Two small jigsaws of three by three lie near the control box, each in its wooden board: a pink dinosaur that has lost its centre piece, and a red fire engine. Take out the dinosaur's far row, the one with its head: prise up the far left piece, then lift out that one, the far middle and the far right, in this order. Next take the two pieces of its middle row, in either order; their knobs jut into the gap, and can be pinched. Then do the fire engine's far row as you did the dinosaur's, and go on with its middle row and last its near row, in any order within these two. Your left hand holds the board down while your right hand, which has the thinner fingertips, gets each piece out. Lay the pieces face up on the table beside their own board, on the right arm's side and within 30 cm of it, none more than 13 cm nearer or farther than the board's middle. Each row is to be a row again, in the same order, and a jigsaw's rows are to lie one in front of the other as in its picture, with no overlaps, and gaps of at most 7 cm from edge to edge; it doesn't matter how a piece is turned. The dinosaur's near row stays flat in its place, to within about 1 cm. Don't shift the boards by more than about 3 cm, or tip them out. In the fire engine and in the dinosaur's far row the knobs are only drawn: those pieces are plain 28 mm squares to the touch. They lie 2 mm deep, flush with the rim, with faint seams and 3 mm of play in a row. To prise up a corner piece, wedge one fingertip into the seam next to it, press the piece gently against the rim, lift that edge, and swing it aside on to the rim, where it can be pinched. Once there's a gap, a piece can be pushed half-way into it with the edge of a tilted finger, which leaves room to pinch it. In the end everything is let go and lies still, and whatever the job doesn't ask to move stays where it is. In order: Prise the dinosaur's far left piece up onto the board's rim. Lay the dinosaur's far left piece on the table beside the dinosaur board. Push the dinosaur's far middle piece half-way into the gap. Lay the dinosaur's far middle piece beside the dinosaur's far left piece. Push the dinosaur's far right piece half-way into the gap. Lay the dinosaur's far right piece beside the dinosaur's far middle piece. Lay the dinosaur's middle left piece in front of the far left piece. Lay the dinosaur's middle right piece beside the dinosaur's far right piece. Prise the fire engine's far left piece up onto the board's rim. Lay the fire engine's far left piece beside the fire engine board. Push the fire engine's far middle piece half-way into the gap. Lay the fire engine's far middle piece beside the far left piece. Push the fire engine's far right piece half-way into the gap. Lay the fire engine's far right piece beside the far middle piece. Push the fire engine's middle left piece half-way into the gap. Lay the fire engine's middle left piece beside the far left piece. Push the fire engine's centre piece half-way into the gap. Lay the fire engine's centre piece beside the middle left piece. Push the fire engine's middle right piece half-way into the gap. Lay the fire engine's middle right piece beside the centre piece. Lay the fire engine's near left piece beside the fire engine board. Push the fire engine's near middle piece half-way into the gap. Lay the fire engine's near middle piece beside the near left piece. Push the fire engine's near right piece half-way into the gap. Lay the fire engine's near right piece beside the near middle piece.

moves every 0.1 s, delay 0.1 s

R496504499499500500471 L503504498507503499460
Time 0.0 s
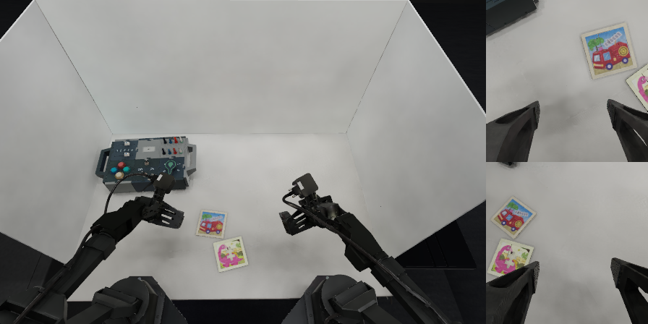C555 R540682338463576553585504552067 L448702341513592536593501463068

R492508499497501499471 L507508496513506497460
R485514498495501499483 L511511494518510497460
R481518497494501498500 L514513493519511497466
R477521497493501498500 L518518490517514497478
R474523497493501497500 L521522488516516498500
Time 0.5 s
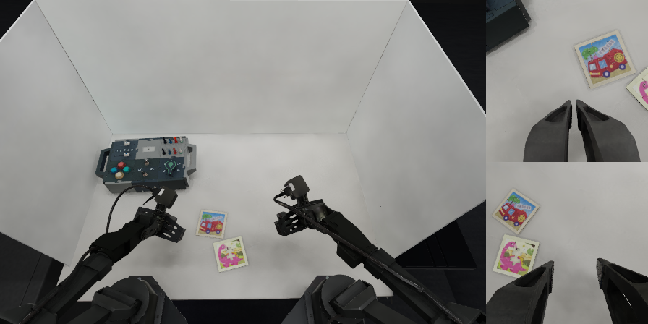C555 R535689336466581548587508548039 L452707338520583552589507454002

R473523499493501497500 L522526485513516499500
R472521500493501498500 L523528483510518501500
R481511502496501499500 L515518488506513501500
R479511502496501499500 L512515490505514503500
R475514502495502499500 L512515491506517506500
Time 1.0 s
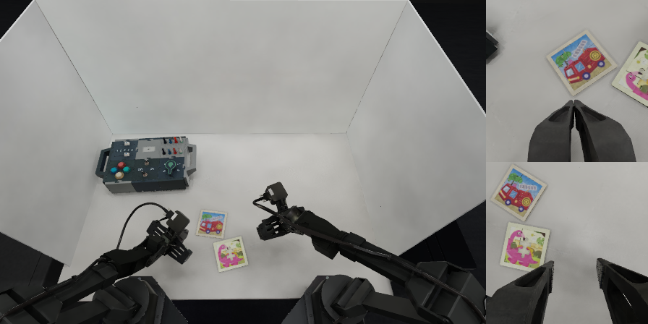C555 R526701334472588537589510544039 L460717333533574559576516437000

R470519499493501499500 L514517489506520507500
R469520499493501499500 L515517488505520506500
R469521500493502500500 L513516489504520505500
R469521500493503500500 L513516488504520504500
R468520500492503500500 L514518487503521502500
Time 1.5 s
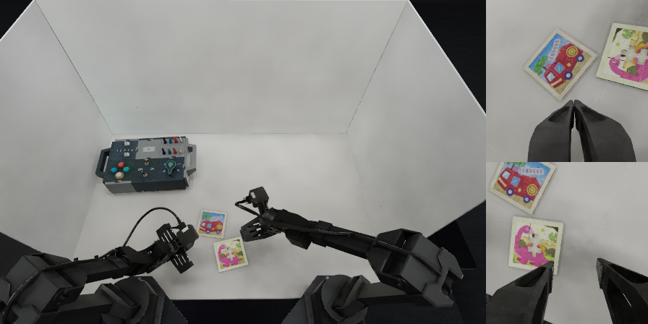C555 R516712332477594526591512539039 L466724329542574553553528420000

R468520499492502499500 L515519487502521501500
R468520499492502500500 L515520486499521497500
R468520499492503500500 L516519485497520494500
R468520499492503500500 L516516489495517489500
R468520499492503500500 L516514490494515486500
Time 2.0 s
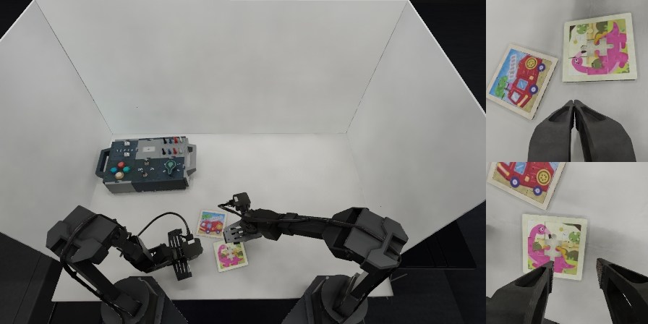C555 R504725330481597513594514532039 L473733322558573537527526407000

R470518498493502500500 L513511492493511485500
R473514499494502500500 L511507493494507485500
R476509500495501501500 L509505494495505487500
R479506501496500501500 L507502495496504488500
R482503501497500501500 L505501497496503489500
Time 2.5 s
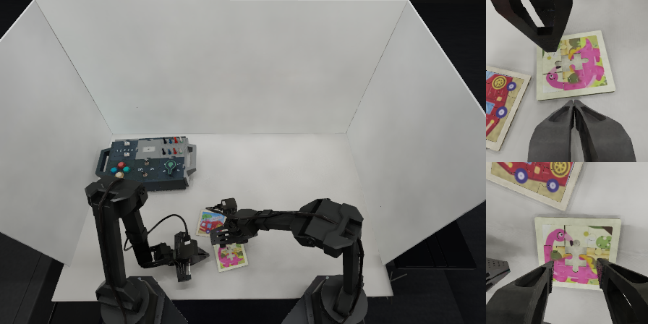C555 R495735328485599501596514525039 L478739319576562521518512402000

R484501501 L504500498497502490500
R486499501499499502500 L504499498498502492500
R488497502 L503498498499502493500
R489496503500499502500 L503499497498502492500
R489496503500499501500 L503499497497501490500
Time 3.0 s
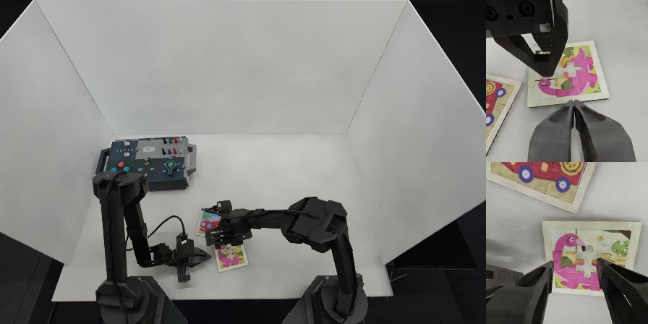C555 R491739327486599497596515523039 L479740318583553516517504401000

R488496502 L503499497497501489500
R488495502500499502500 L503498498498501489500
R490493502 L502497499499501493500
R492492503 L501496499500500496500
R494491503 L501496499
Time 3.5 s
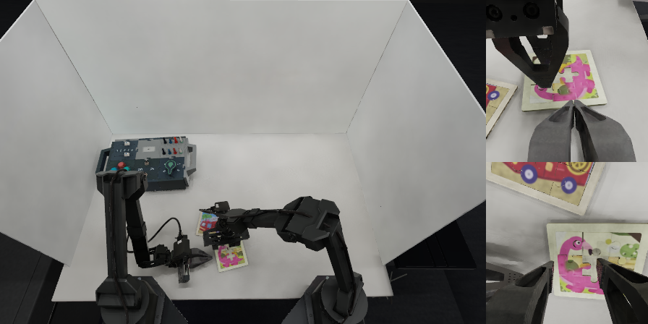C555 R489741327487599494597514522039 L480741318589543514516499401000

R494491504502499502500 L501496499
R494491504502499502500 L500497499
R494491503502499502500 L500497499
R494491503 L500497499
R495491503 L500498499
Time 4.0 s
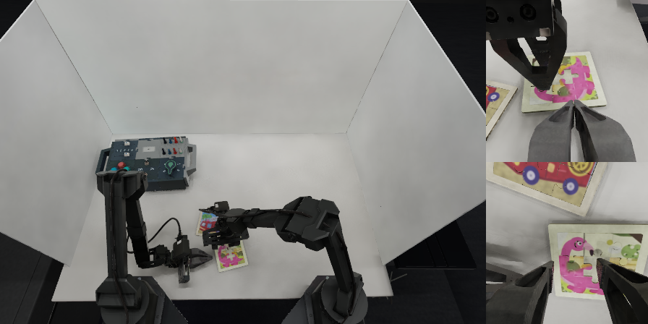C555 R489741327486599495596514522039 L480740318590542514516499401000

R496493502 L500498499
R497495502 L500498499
R498496501
R499498500
hold
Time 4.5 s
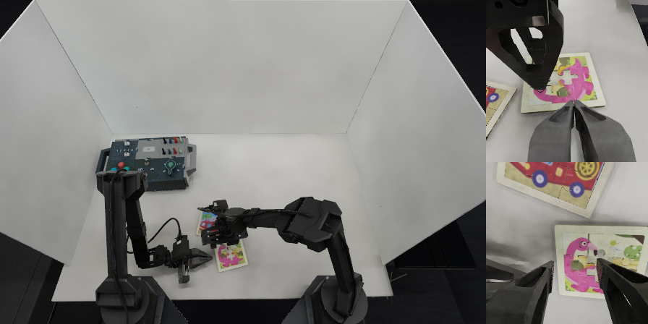C555 R487739328485599496596516523039 L480740318590541514516499401000

hold
hold
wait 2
R500504500500499500506 L507507502
R499507501500499500506 L513513504
R500507500 L513513502
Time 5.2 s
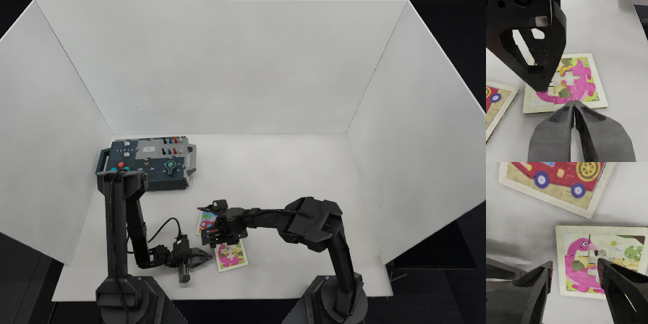C555 R487739328484599496596516523042 L481741318590541515517499402000

R501511500 L511512503
R501514499499498499500 L508512505
R500515500 L506513504
R501515500 L504512502
R502515499 L502512501
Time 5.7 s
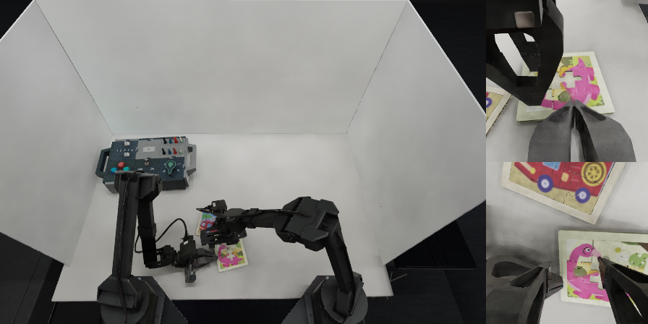C555 R486741328483599497595517525044 L485745319590541515517499401000

R503514499 L501513501
R503512499 L501511501
R503511499 L501512500
R504511499 L500514501
R504510499 L499516501
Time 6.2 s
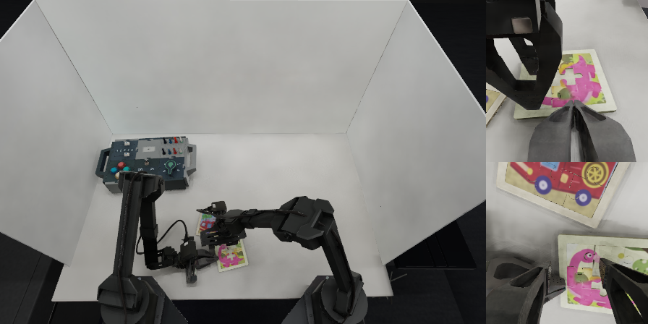C555 R486743329483599497595517525044 L485746319591539515517499401000

R503510499 L499518500500501503500
R503509499 L498517501500501504500
R503508499 L498517501499501505500
R504508499 L498517501499500505500
R503507499 L498517501499500505500
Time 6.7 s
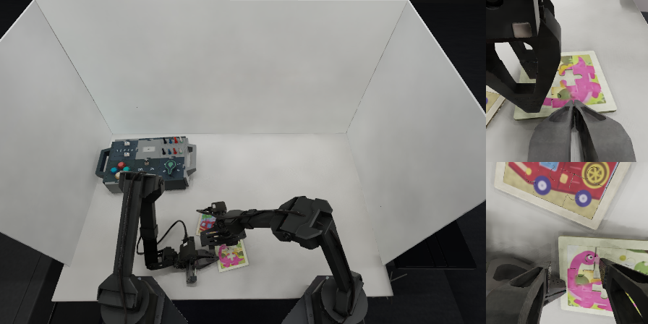C555 R486744329483599497595517525044 L486746319592537515516500401000

R503506499 L498517501499500505500
R502503500 L498517501499500505500
R502502500 L498517501499500505500
L498517501499500505500
L498517501499500505500
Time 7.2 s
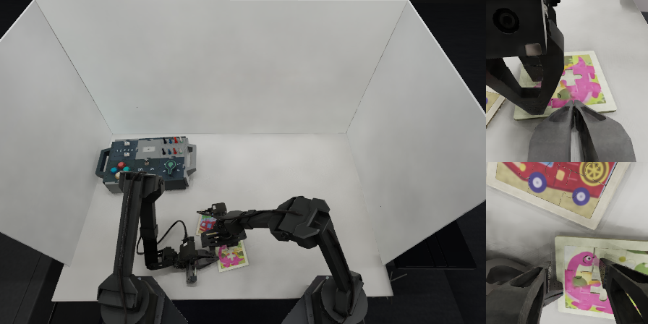C555 R486746328484599496595516525044 L486746319592537515516500401000

R501500500500500499490 L498517501499500505500
R500500500500500500490 L498517501499500505500
R500500500500500500494 L498517501499500505500
L498517501499500505500
L498517501499500505500
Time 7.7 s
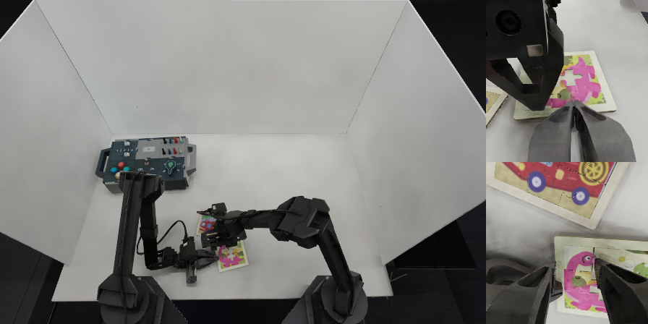C555 R487746328485599496595516526035 L486746319592537515516500401000

L498517501499500505500
R500502500 L498517501499500505500
R500504500 L498517501499500505500
R500505500 L498517501499500505500
R500505500 L498517501499500505500
R500505500 L498517501499500505500
R500507500 L498517501499500505500
R500506500 L498517501499500505500
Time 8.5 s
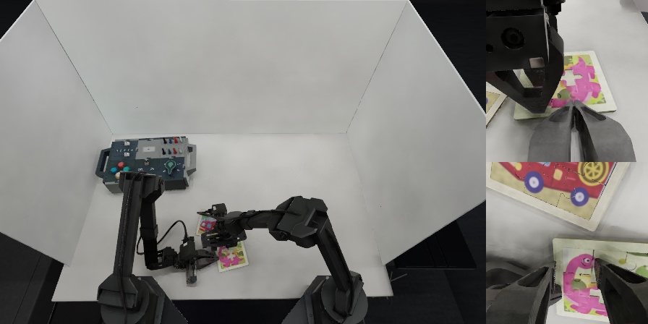C555 R487747328485599496595516525035 L486746319592537515516500401000

R500505500 L498517501499500505500
R501506500 L498517501499500505500
R501506500 L498517501499500505500
R501505500 L498517501499500505500
R501505500 L498517501499500505500
R501505500 L498517501499500505500
R501505500 L498517501499500505500
R501505500500499500507 L498517501499500505500
R501505500500499500507 L498517501499500505500
R502506500 L498516501499500505500
R503506500 L498516501499500505500
R504506500 L498517501499500505500
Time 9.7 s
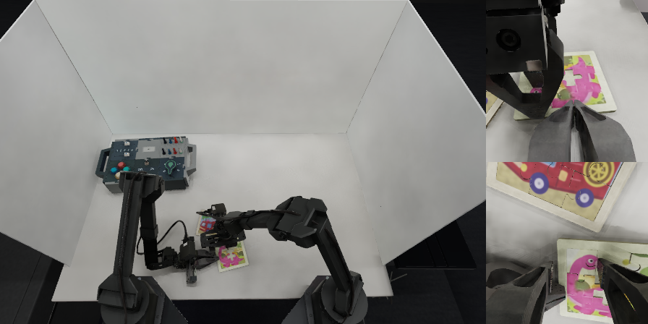C555 R486747328484599496595517525040 L486746319592537515516500401000

R504506500 L498517501499500505500
R503499500 L498516501499500505500
R503492501 L498517501499500505500
R505491501 L498517501499500505500
R506490501 L498517501499500505500
R503494502 L498517501499500505500
R501498501 L498517501499500505500
R501500500 L498517501499500505500
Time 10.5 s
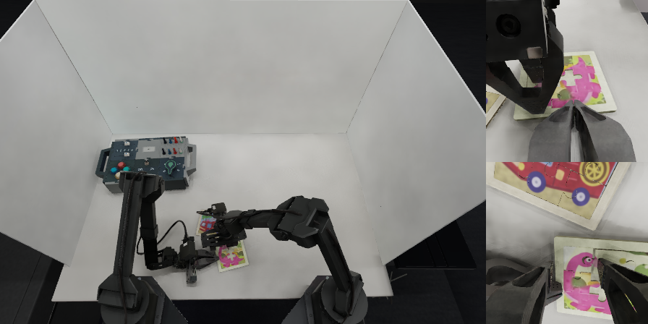C555 R486746328485599495595516526041 L486746319592536515516500401000

L498517501499500505500
R503500498 L498517501499500505500
R503500498 L498517501499500505500
R503500498 L498517501499500505500
R503500498 L498517501499500505500
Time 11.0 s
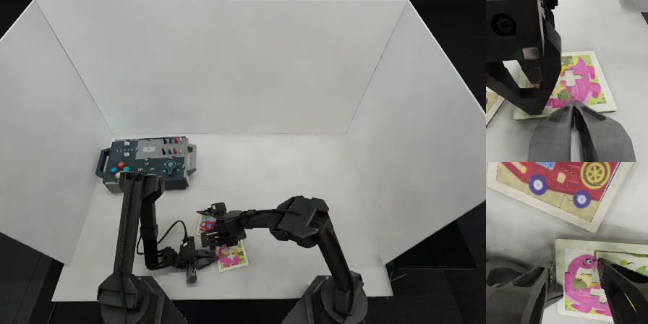C555 R486746328484599496595516526041 L486746319592536515516500401000

L498517501499500505500
L498517501499500505500
R499498501 L498517501499500505500
R499498501 L498517501499500505500
R499498501 L498517501499500505500
R499498501 L498517501499500505500
R499498501 L498517500499500506500
R499498501 L498517500499500506500
L498517501499500506500
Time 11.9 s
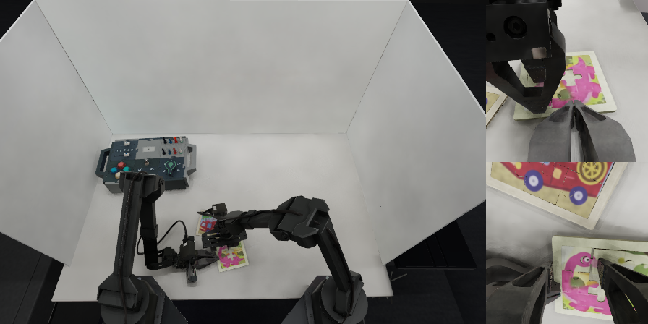C555 R487746328485599496595516526041 L486746319592536515516500401000

L497517500499500506500
L498517501499500505500
L498517500499500505500
R500500500500500500490 L498517500499500506500
R500500500500501499490 L498517501499500506500
R500500500500500500495 L498517501499500506500
L497517500498500506500
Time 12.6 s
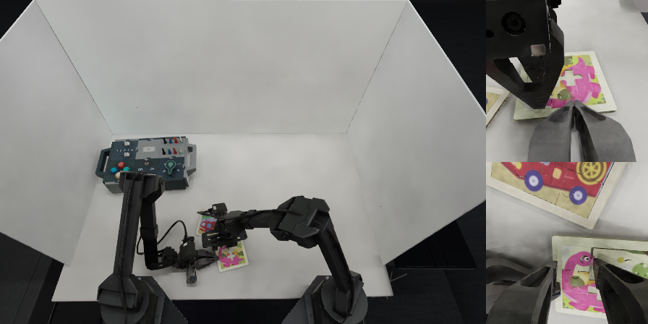C555 R487746328485599496595516526032 L486746319592536515516500401000

L497517500498500506500
L498517500499500505500
R500501500 L498517500499500506500
L498517501499500505500
R500503500 L498517501499500505500
R500504500 L498517501499500505500
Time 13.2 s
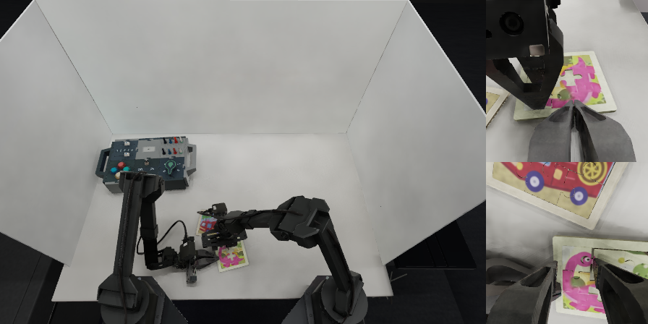C555 R487746328484599496595516526032 L486746319592536515516500401000

R501506500 L498517501499500505500
R501508500 L498517501499500505500
R502508499 L498517501499500505500
R502508499 L498517501499500505500
R503508498 L498517501499500505500
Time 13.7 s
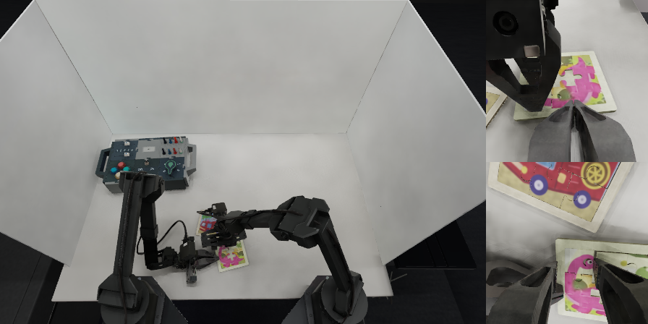C555 R486746329483599497595517526032 L486746319592536515516500401000

R504508498 L498517501499500505500
R503507498 L498517501499500505500
R503507498 L498517501499500505500
R502505499 L498517501499500506500
R502504500 L498517501499500506500
R502503500 L498517501499500505500
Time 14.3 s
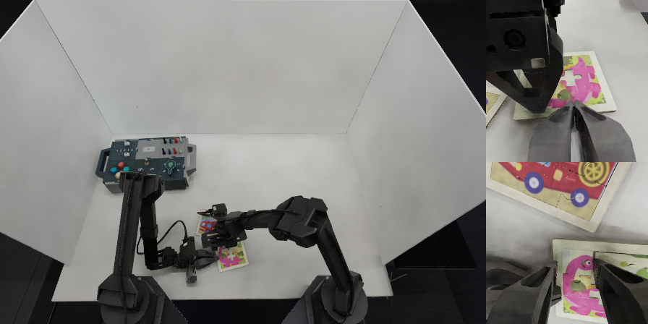C555 R487747328484599496595517526032 L486746319592536515516500401000

R501502500 L498517501499500505500
R496502499 L498517501499500506500
R491501498499500501500 L498517501499500506500
R490498497499500502500 L498517501499500505500
R490495498499501503500 L498517501499500505500
R491493499500500504500 L498517501499500506500
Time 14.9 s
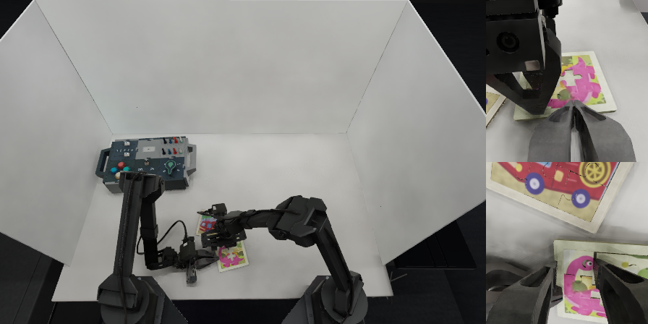C555 R486748328484599495595517525032 L486746319592536515516500401000

R491491498500499504500 L498517501499500506500
R492489498500500504493 L498517501499500505500
R492487499500500505493 L498517501499500505500
R491486498500500505489 L497517501499500506500
R490483498501499504492 L498517501499500505500
